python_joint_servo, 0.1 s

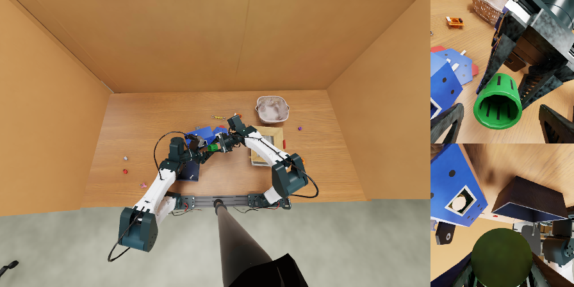R joints 27 101 68 -36 -52 106, 272 38 144, -15 80 -58, -95 -29 -15, 43. L joints -14 65 29 -2 46 4, 260 64 159, 37 -83 -42, -75 -54 40, 69. Camera 19 35 896, 35 -1 -94, -2 -100 0
right.servo_j([0.480, 1.760, 1.192, -0.637, -0.909, 1.847])
right.gripper.move(0.043)
left.servo_j([-0.237, 1.136, 0.510, -0.027, 0.802, 0.064])
left.gripper.move(0.069)

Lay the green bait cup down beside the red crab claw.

right.gripper.move(0.000)
left.servo_j([-0.258, 1.170, 0.496, 0.027, 0.778, 0.034])
left.gripper.move(0.070)
